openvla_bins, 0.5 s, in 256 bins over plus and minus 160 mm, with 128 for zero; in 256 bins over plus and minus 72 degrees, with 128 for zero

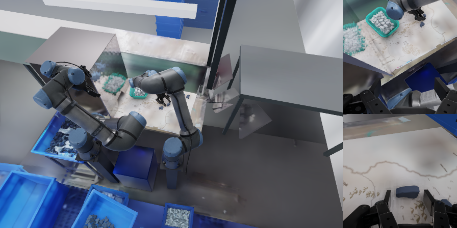R -32 -89 1556, 56 79 23, -63 59 -51, 56. L -463 -135 1103, 33 24 91, 71 58 -41, 87. Camera 1250, 0 -56 -83

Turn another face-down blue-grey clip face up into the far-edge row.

134 131 125 181 78 171 162 128 128 128 128 128 128 255
